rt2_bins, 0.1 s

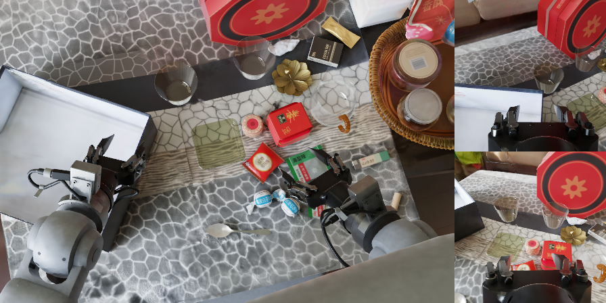R 320 -188 175, 73 24 -64, 29 -96 -3, 67. L 453 103 174, 63 -37 -68, -51 -86 0, 57. Camera 124 11 1200, 24 -8 -97, -31 -95 0

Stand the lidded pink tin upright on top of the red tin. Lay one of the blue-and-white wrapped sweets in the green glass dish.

0 134 129 125 125 133 139 65 121 120 123 129 131 121 91
